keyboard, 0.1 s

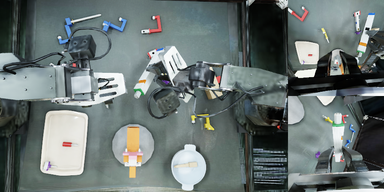R 49 530 101, -64 75 16, -47 -56 68, 24. L -80 499 31, 14 99 2, 98 -14 16, 25. Camera 699, 5 100 7, 100 -5 0

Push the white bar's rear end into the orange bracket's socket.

R> a3 r2 i2 q1 j3 x24 L> a1 f1 w1 i2 e3
